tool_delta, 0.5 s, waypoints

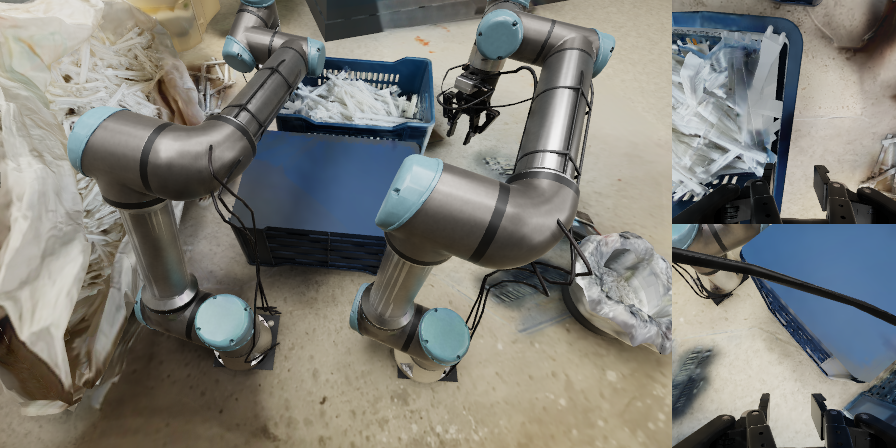R 328 678 641, -6 96 -28, -71 15 69, 42. L -157 729 924, 2 95 33, -100 1 2, 42. Camera 1010, 2 87 49, 100 -2 0

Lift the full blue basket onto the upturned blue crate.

R388606498483461458501 L488487506502495508499
